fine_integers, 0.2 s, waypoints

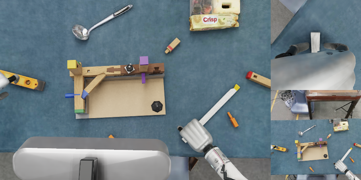R 224 -251 18, 0 0 -100, 71 70 0, 38, tips 3 96 121, -9 129 148, -17 78 93, -35 75 87, -51 83 81. L 374 367 213, -1 -28 -96, 74 -64 18, 39, tips -1 87 124, 19 122 151, 18 81 75, 34 84 74, 51 87 68. Camera 226 -42 1136, 15 0 -99, 0 -100 0
22362,-25117,1790,12099,28972,-20,3766,327,9624,12078,-923,12915,14797,-1730,7838,9292,-3456,7481,8738,-5129,8322,8140,37388,36662,21326,26272,11713,-1807,3906,-63,8715,12412,1907,12205,15109,1823,8052,7511,3379,8360,7351,5090,8653,6837

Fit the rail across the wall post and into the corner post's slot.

22360,-25118,1092,12057,28970,14,4227,339,9662,12012,-923,12915,14797,-1735,7837,9309,-3454,7481,8732,-5127,8321,8132,37407,36655,21342,26269,11713,-1820,4286,-73,8743,12365,1910,12129,15091,1827,8044,7519,3376,8364,7344,5084,8659,6823
